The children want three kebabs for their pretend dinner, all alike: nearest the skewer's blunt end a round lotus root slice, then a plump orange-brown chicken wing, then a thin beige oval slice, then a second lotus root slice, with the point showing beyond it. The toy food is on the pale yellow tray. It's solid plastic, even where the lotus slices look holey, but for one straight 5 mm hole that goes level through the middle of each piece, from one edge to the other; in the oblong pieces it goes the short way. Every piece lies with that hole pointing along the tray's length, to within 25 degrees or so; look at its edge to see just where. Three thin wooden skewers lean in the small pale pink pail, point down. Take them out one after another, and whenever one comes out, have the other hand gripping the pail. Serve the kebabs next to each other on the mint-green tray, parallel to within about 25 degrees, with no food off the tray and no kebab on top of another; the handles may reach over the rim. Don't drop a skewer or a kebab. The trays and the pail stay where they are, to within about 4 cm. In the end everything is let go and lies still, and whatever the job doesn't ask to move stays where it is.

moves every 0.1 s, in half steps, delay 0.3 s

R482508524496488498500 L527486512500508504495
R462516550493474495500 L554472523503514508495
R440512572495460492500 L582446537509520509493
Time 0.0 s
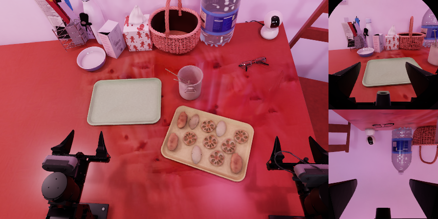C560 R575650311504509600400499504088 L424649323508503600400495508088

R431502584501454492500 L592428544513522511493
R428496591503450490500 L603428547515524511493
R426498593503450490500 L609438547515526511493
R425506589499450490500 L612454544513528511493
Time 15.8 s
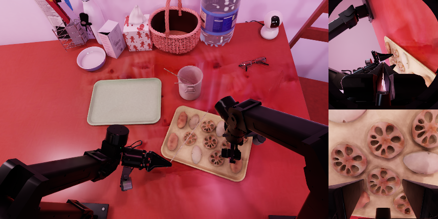C560 R539692320500600500524500597063 L488669300594531486525409466001

R500500500500500500493
R500500500500500500493
R500500500500500500495
R500500500500500500495
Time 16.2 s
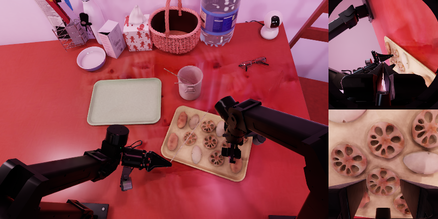C560 R539692320500600500524500597056 L488669300594531486525409466001

R500476502500498500506
R500452504
R500434524500480498500
R502432542502462496500
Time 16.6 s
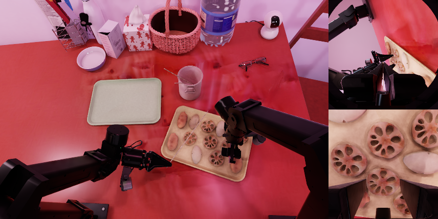C560 R539692320500600500524500597056 L488669300594531486525409466001

R503442558501446494500
R504450564499436492500
R502454568499430492500
R500452568501430492500
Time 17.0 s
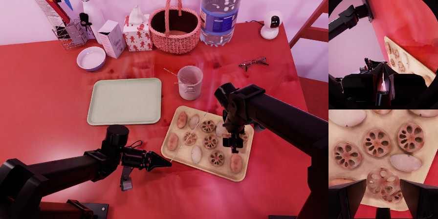C560 R538680327500600502510498600056 L488669300594531486525409466001

R493454563501430492500
R489456559501430492500
R474462546499430490500
R463466537501430490500
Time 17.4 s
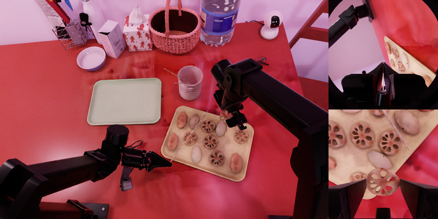C560 R536671342503600504469497595056 L488669300594531486525409466001

R457478510499446492500
R459486492500462496500
R477494490500480498500
R494498499500492498500
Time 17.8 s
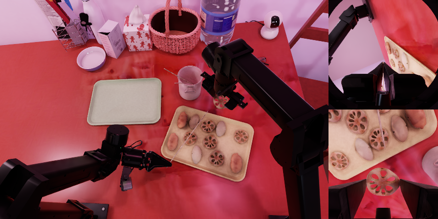C560 R531664351505600508433497574056 L488669300594531486525409466001

R502498504
R502498504
R502498504
R502498504
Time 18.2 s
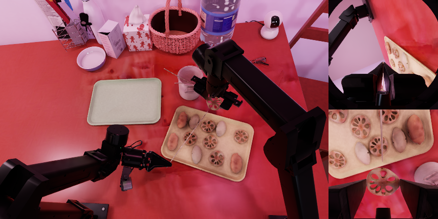C560 R526663349505600507424499565056 L488669300594531486525409466001

hold
hold
hold
hold
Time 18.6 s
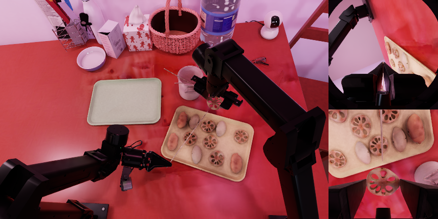C560 R526663350506600507424499565056 L488669300594531486525409466002

R496500496502502498500
R489500493504504496500
R489500491
R491496493
R493494495
R498494498
R496494498
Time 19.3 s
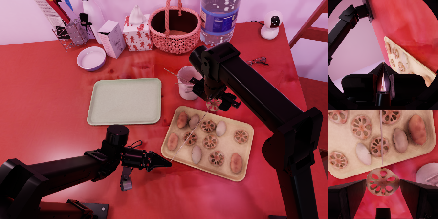C560 R525664348508599508424501565056 L488669300594531486525409466002

R496494496
R496494496
R496494496
R496496496
R496496496
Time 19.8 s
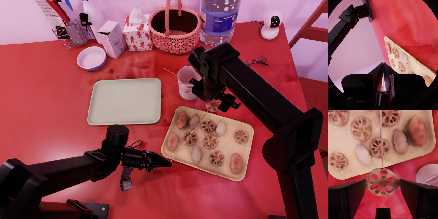C560 R525664348508599508425501566056 L488669300594531486525409466002

R496494498
R496494498
R496494496
R496494496
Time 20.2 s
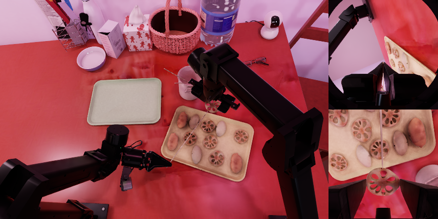C560 R525664347508599508425501566056 L488669300594531486525409466002

R495496494
R493498493
R489498491
R487498487
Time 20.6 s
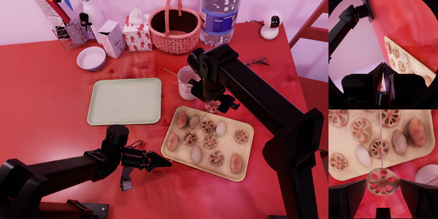C560 R524663347509599508425501566056 L488669300594531486525409466002

R491498491
R496496496
R498496500
R498496500
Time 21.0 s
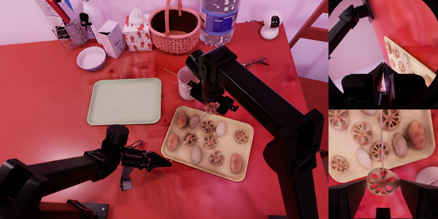C560 R523664346509599508425501566056 L488669300594531486524409466001

R498496500
R498496498
R498496498
hold
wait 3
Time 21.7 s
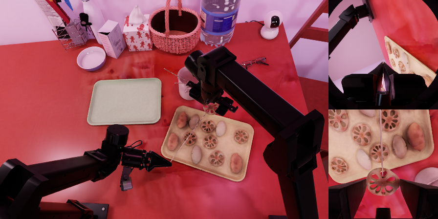C560 R523663345508599509425501566056 L488669300594530486524409466001

R507498507
R516498517
R522496526
R524502526
R513504513
R506508501
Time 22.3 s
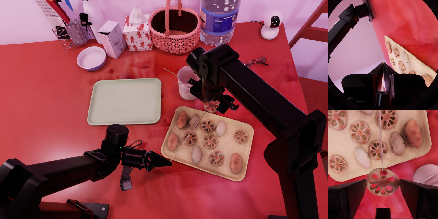C560 R524662348507599510426499567056 L488668300594530487524409466001

R502508498
R502508500
R500508500
R502508500
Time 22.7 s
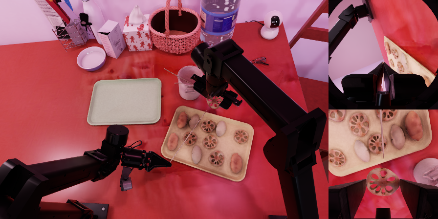C560 R526661350507599510426499567056 L488669300594531486525409467001

R502506500
hold
hold
hold
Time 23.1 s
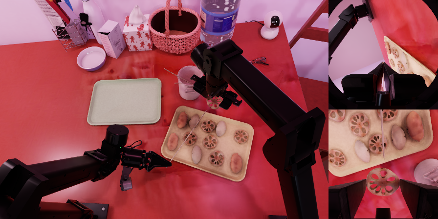C560 R526662350507599509425499566056 L488669300594531487525409467001

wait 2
R492500501
R484498499500496498500
R486498499
R494498499
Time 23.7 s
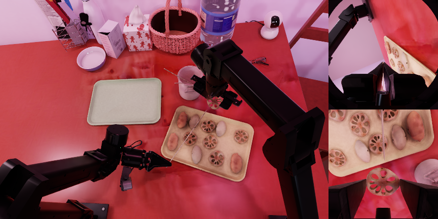C560 R526662350508599509425500566056 L488669300594531487525409466001

R498498498
R500498498
R498498498
R496498496
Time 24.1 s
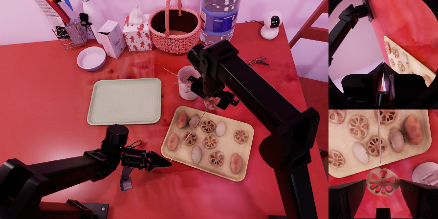C560 R524662350508599509424500565056 L488669300594531487525409466001

R496496496
R498496498
R498494500
R498492500
